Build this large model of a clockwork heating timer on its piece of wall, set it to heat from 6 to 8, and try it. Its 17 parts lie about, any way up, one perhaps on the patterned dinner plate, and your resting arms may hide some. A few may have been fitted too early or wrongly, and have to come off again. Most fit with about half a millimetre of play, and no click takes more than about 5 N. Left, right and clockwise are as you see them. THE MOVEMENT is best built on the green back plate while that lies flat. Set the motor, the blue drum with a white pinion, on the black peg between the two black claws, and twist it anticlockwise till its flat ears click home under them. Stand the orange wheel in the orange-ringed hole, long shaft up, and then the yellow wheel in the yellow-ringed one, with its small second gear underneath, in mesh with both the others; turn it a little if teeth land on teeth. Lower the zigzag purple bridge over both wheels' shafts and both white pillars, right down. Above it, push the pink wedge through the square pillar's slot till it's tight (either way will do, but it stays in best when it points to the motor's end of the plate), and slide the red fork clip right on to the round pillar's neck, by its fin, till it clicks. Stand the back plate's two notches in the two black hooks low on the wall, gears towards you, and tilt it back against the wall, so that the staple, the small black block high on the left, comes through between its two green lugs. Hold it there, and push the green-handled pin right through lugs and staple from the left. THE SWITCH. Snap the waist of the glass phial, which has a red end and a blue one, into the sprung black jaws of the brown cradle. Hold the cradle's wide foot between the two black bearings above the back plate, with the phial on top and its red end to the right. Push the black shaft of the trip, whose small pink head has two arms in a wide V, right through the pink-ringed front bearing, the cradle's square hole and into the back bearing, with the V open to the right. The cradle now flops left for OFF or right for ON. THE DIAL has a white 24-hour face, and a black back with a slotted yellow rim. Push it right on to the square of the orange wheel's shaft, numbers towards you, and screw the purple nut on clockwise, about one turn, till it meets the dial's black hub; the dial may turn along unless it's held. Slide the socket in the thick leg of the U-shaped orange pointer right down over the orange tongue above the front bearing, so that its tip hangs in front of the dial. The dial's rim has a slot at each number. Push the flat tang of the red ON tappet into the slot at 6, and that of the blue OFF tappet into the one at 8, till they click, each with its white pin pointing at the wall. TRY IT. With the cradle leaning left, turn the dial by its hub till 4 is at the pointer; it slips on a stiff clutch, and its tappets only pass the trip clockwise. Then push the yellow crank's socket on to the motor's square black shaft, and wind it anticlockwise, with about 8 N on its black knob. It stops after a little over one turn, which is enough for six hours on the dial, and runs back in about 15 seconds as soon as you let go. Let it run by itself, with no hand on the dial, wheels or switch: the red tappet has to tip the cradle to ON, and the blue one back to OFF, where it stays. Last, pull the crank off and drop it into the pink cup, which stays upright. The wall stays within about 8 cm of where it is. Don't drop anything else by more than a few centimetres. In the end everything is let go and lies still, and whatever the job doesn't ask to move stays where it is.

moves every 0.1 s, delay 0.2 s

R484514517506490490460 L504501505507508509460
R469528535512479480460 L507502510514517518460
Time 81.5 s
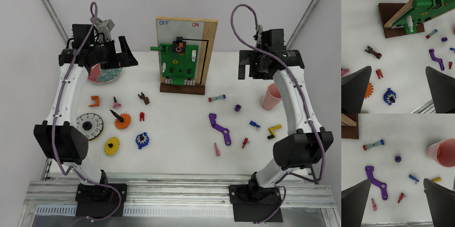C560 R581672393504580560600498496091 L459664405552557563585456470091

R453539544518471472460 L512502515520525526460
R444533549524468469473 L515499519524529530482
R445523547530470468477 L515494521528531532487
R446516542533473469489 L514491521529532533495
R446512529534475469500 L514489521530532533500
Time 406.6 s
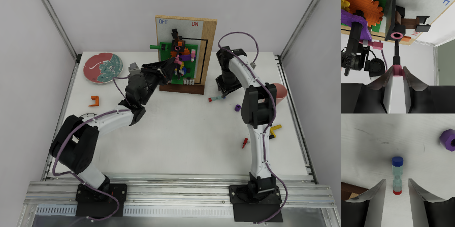C560 R565727411525597507525501403040 L504659403545492589470405507016

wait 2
L498499501
L497498501
L497498503
L497498505
L498499507
L499501508
L500503506
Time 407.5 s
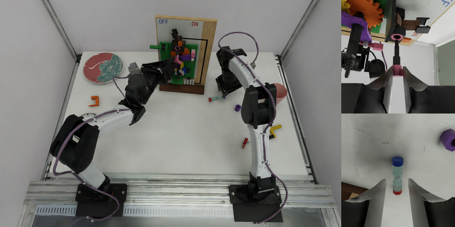C560 R565727411525597507525501403040 L504658404545491589470405506016

L499502503
hold
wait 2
L499500503
L499500505
L500500507
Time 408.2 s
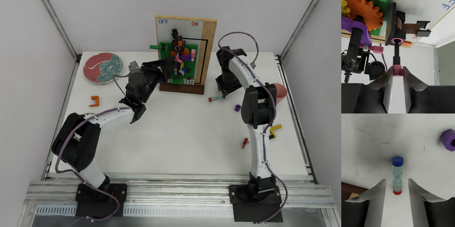C560 R565727411525597507525501403040 L504659405545492589470405507016

L500501508
L500502508
L500502507
L500502507
L501501508
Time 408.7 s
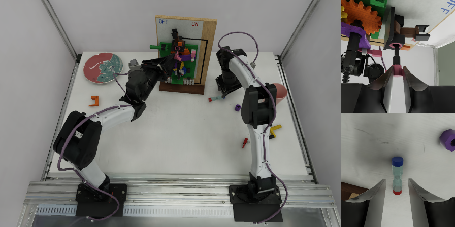C560 R565727411525597507525501403040 L504659408545492589470405506016

L501501508
L500501508
L500500508
L500500508
L500500505
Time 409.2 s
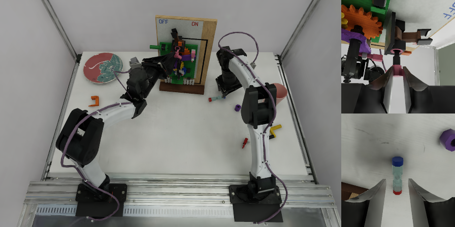C560 R565727411525597507525501403040 L505659411545492589470405507016

L499500503
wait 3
L500500504
L500500506
L500500508
L500499509
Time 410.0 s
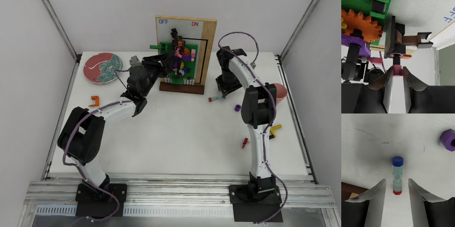C560 R565727411525597507525501403040 L505659412545492589470405507016

L500499509
L500499509
L500499508
L500500500500500500490
L500500500
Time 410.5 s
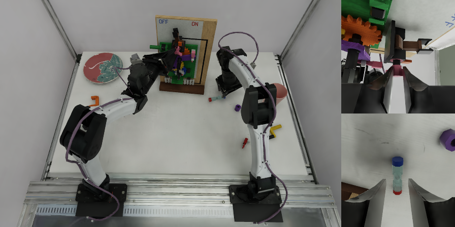C560 R565727411525597507525501403040 L505659415547492588471405507016

hold
hold
hold
L497501502
L496502505500497499490
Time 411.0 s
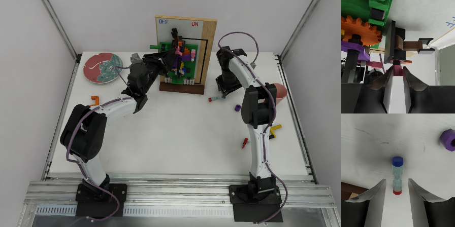C560 R565727411525597507525501403040 L505659415547492588471405507016

L495503507499496499490
L494504509499494499490
L493505511499494499490
L492506514499492499490
L492506513499493499490
L492505513499493499490
L492505512499493499490
L492506512498493499490
L492506512498493499490
L492506512498493499490
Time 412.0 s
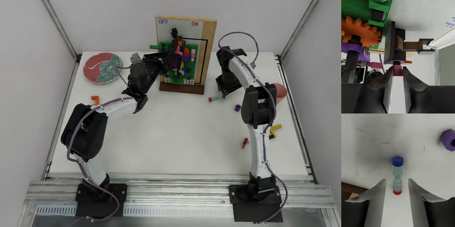C560 R565727411525597507525501403040 L505659415547491588470405506016

L492506511498493499490
L492505509498494500490
L492505507498494500490
L492505506498495500490
L492505506498495500490
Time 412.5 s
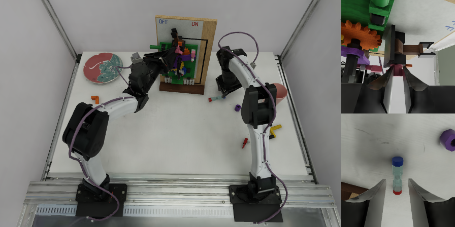C560 R565727411525597507525501403040 L505659417545491589470405506016

L493505505498496500490
L493505505499496500490
L493505505499496500490
L493505505499497500490
L496502502499498500490
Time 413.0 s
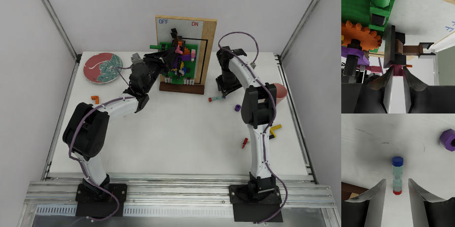C560 R565727411525597507525501403040 L505659417544491589469405506016

L499500500500499500490
L499500500500499500514
L498500500500499500514
L498500500500499500513
L505500495500504501500
L505500495500504501500
L505500495500504501500
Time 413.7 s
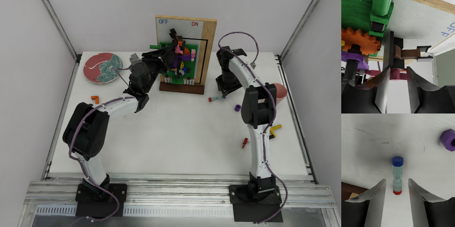C560 R565727411525597507525501403040 L504659418540491591468405505028

L505500495500504501500
L505500495500504501500
L505500495500504501500
L505500495500504501500
L505500495500504501500
L505500495500504501500
L505500495500504501500
L505500495500504501500
L505500495500504501500
R503508500 L505500495501504501500
R505514501500500501500 L505500495501504501500
R506519500 L505500495500504501500
R507521499499501502500 L505500495500504501500
R505517499 L505500495500504501500
R503514500 L505500495500504501500
R501514499 L505500495500504501500
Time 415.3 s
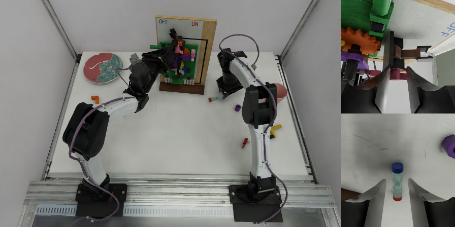C560 R567731412525597508524501403040 L504659418540491591468405505028

R501516498 L505500495500504501500
R501518496497499502500 L505500495500504501500
R502517497497499502500 L505500495501504501500
R501516497497499502500 L505500495500504501500
R500516495497500502500 L505500495500504501500
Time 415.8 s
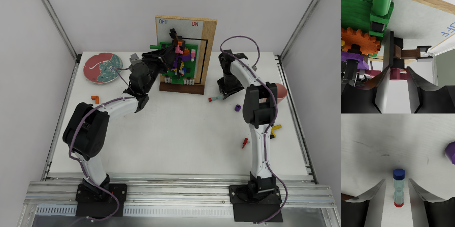C560 R568733413525596509524503403040 L504659418540491591468405505028

R499516494496500502500 L505500495500504501500
R499516493496500501500 L505500495501504501500
R498514494496500502500 L505500495501504501500
R499514494496500502500 L505500495501504501500
R499513494496500501500 L505500495500504501500
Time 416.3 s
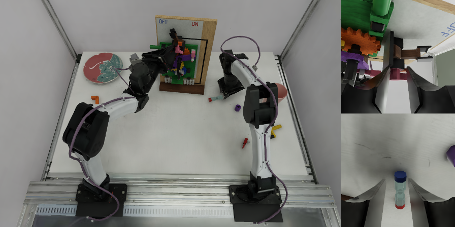C560 R569733413525596510524504403040 L504659418540491591468405505028

R499512494496500501500 L505500495500504501500
R499510496497500501500 L505500495500504501500
R499509497 L505500495501504501500
R499509497 L505500495500504501500
R500507498 L505500495500504501500
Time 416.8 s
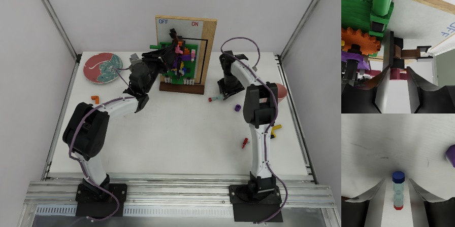C560 R568735412523597508524503403040 L504659418540491591468405505028

R500504499 L505500495500504501500
L505500495501504501500
L505500495500504501500
L505500495500504501500
L505500495500504501500
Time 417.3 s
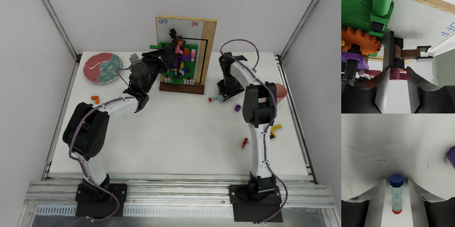C560 R568737412523597506524501403040 L504659418540491591468405505028

R500499500501500500460 L505500495501504501500
R500499500501499500460 L505500495500504501500
R500499500500500500474 L505500495501504501500
R500499500500500500481 L505500495501504501500
R500499500500500500481 L505500495500504501500
R500499500500500500481 L505500495500504501500
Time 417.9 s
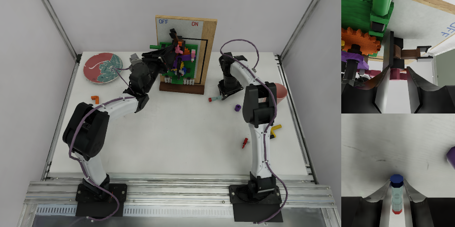C560 R568737412523597506524501403020 L504659418540491591468405505028

L505500495500504501500
L505500495501504501500
L505500495501504501500
L505500495500504501500
L505500495500504501500
L505500495501504501500
L505500495501504501500
L505500495501504501500
L505500495500504501500
L505500495501504501500
L505500495500504501500
L505500495501504501500
L505500495500504501500
L505500495500504501500
L505500495501504501500
L505500495501504501500
L505500495501504501500
L505500495500504501500
R500483499 L500502484500504501500
R500467498 L494504473500504501500
R500452493501498500490 L490500476499506502500
R501441488502497499490 L492486479499512502500
R503434469502491498490 L492459498498522501500
R504425456504486497490 L491448512494530501500
R497424449505477495490 L486441516491535500500
R492430449506470492490 L485451510488538500500
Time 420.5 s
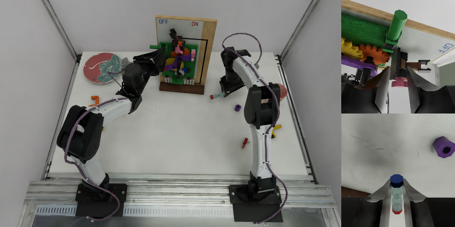C560 R569722407523597508529501404020 L490659424536500593471405512028

R476441463506461487490 L486480500482540501500
R464452472505454483490 L486497494478540500500
R457455481505450479490 L480498484478539497500
R457452484506449477490 L473489475481537494500
R460442486509450476490 L467478463484536491500
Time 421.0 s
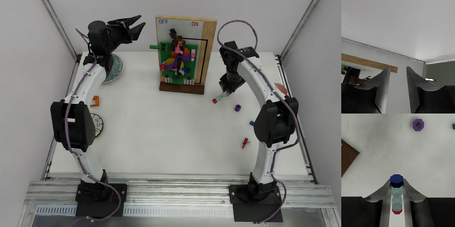C560 R559700392525594525568502427020 L469641439553509584472408527028

R463435485512450476490 L464470456486536489500
R466432482513452475490 L485478457490532491500
R469431479514453474490 L507488461493528493500
R471435487516455472490 L525498465494524495500
R472441495516455471490 L534498469496523496500
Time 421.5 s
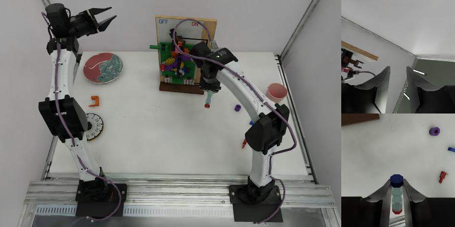C560 R541685387523586546596488475020 L447633437564514576469414542028

R473450511518456469490 L531495472499521497500
R471455525519456469490 L528493474501519497500
R467459539522457468490 L525492476502518497500
R462460546523457467490 L519492478502515498500
R457460549525459464490 L511493482502512498500
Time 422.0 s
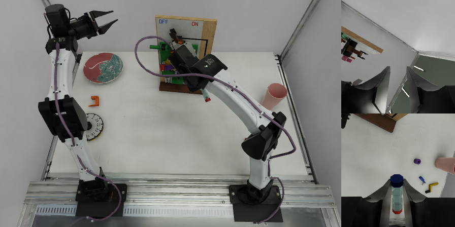C560 R528670386514572567586457528020 L450634434571516568471418549028

R453462548526462461490 L506493486502508499500
R451461543527466459490 L504494489502506499500
R450457538529469459490 L502495493502504500500
R452453531530473458490 L501496495
R453450526531476458490 L499496497
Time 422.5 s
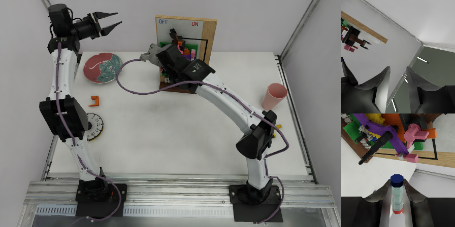C560 R513659403500550587533418547020 L454633430579514560475419552028

R455449519531481457490 L499497499
R455449513531484457490 L498498500
R462455513528489463490 L498498501
R468462515524493469490 L498499501
R480474526518497481490
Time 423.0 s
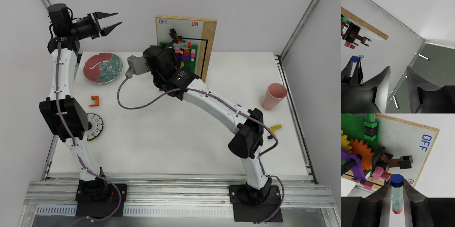C560 R499647410492526596479405524020 L455633429580513559476418552028

R488481534513499491490
R495484540510500499490
R501487545508500502490
R501488532506499504490
R498492516504498503490
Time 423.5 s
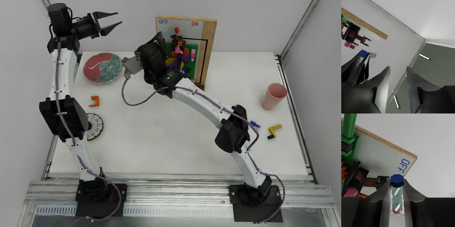C560 R491644421492515599456411510020 L455632429580513559476417551028

R493495501502497502490
R491491496503496503490
R490490495503496503490
R491489495503497503490
R492490495503497504490
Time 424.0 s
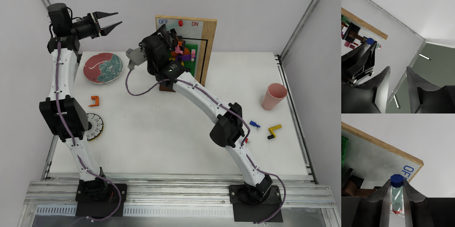C560 R495644429495513599455411510020 L455632429580513559476417551028

R493490496503498504490
R495493497503499503490
R499494499502500502490
R501496501
R502498501
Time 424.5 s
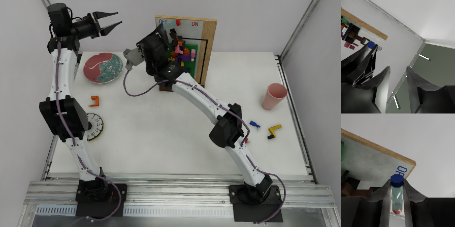C560 R492642428492511599457410507020 L455632429579513560476417551028

R502500501
R501505502
R500507502
R500506502
R500506502
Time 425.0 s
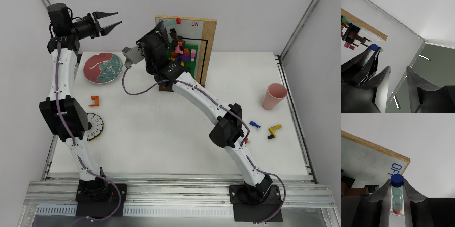C560 R492640427491509599459409505020 L455632429579513560476417551028

R500505502
R501504501
R501502501
R501502501
hold
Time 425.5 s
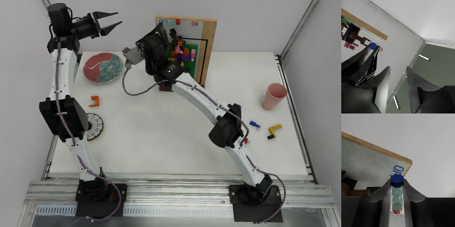C560 R492641428491510599458409505020 L455632429579513560476417551028

R501502500
hold
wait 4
R501498500
R501497499
R501497499
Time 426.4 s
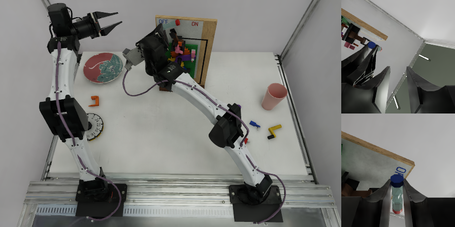C560 R492642428491511599457410506020 L455632429579513560476417551028

R503499499
R505502499
R506501499
R508491496503499503490
R512477494505499506490
R513478494505500507490
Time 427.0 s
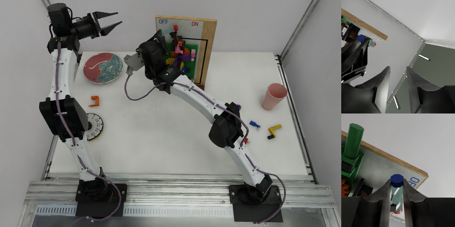C560 R491650429492515599453412509020 L455632429579513560476417551028

R512478496504501506490
R510480497504501506490
R510480498503501505490
R510480498503501505490
R510481498503501505490
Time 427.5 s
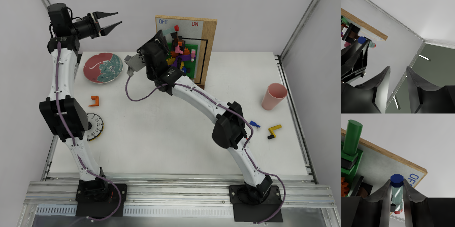C560 R491650428490514599454412508020 L455632429579513560476417551028

R510481497503501505490
R510481498503501505490
R508484498503501504490
R505489499502500503490
R500495499
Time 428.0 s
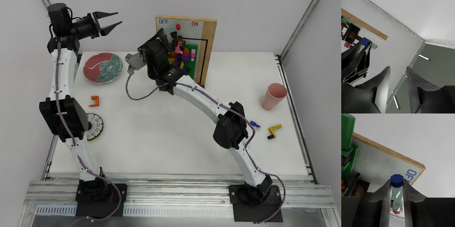C560 R494646428491512599456410506020 L455632429579513560476417551028

R497500498
R497503499
R497503499
R497501499
R498499499
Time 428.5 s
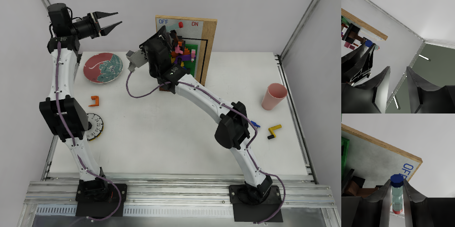C560 R495645428491510599458410506020 L455632429579513560476417551028

R499498499
hold
R500501500
R501504500
R501506500
R500507500
R499505500
R498505500
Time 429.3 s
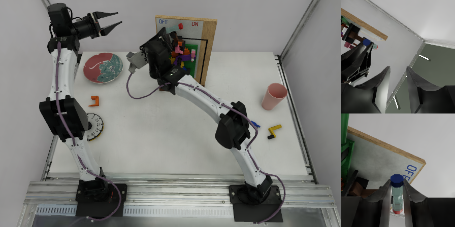C560 R495647428491511599457410506020 L455632429579513560476417551028

R499505500
R499505500
R500505500
R500505500
R500505500
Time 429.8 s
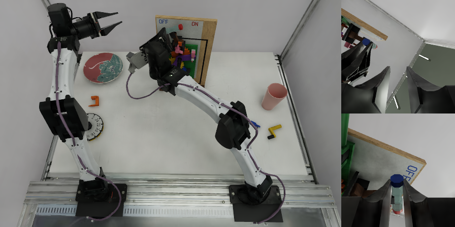C560 R494647428491509599459409505020 L455632429579513560476417551028

R500505500
R500505500
R500505501
R500505501
R499505501
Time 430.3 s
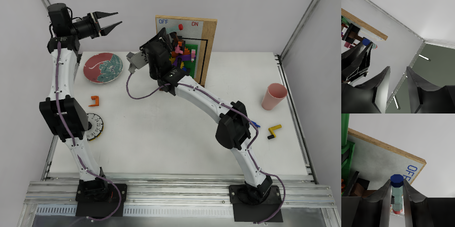C560 R494647427491509599459409505020 L455632429579513560476417551028

R499505500
R499504500
R499505501
R499504501
R499505501
R499504501
R499504501
R499504501
R499504501
R499504501
R499504501
R499504501
R499504501
R499504501
R499503501
R498504501
R496504501
R497506501
R498507501
R498507502
R498507502
R498507502
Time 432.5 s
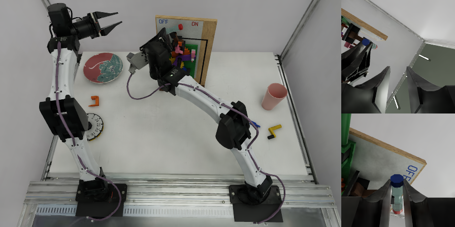C560 R494647427491510599458410505020 L455632429579513560476417551028

R498507501
R498507501
R498507501
R498507502
R498507501
R498507501
R498507501
R498507501
R498506501
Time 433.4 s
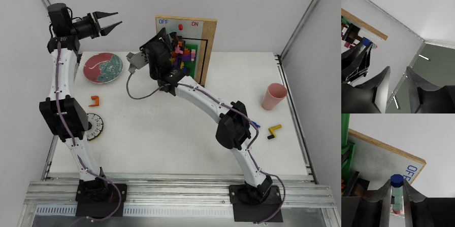C560 R494647427491509599459409504020 L455632429579513560476417551028

R498506501
hold
hold
hold
hold
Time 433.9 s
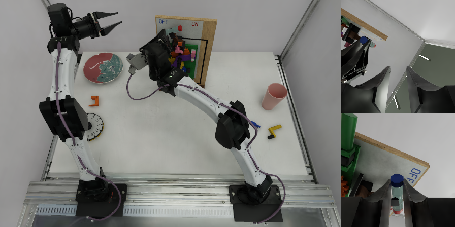C560 R494649428491510599458410505020 L455632429579513560476417551028

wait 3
R500502500
R501505500499501500490
R502507500
R501507500
R502510501498501499490
R502513501
R503516501497501499490
R503516501497501499490
R502514501
R501513501498499499490
R502516502497499499490
R501516502497499498490
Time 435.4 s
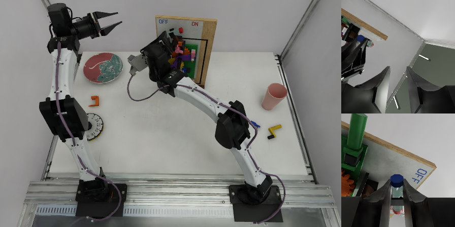C560 R495651428494511599457410507020 L455632429579513560476417551028

R501516501496498498490
R501516501496498498490
R501517501495498498490
R501517502495498498490
R501517502495498498490
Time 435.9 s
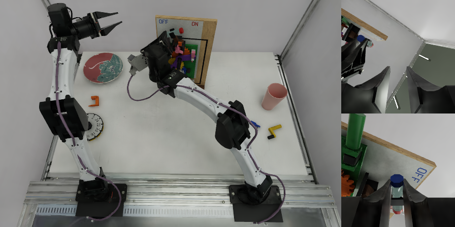C560 R495651428494509599458410506020 L455632429579513560476417551028

R501516502495498498490
R501517502495498498490
R500517502495498498490
R500507501497500498490
R501498500500501499490
R501498500
R501498501
R501498501500500500523
R501498501500500500523
